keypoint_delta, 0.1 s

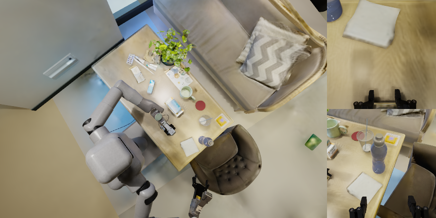R 253 1060 -314, 37 59 72, 89 1 -46, 70. L 85 1340 -19, 50 69 -52, -72 1 -69, 36. Camera 1366, 1 99 13, 100 -1 0

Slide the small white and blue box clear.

L487501510504501501505502512
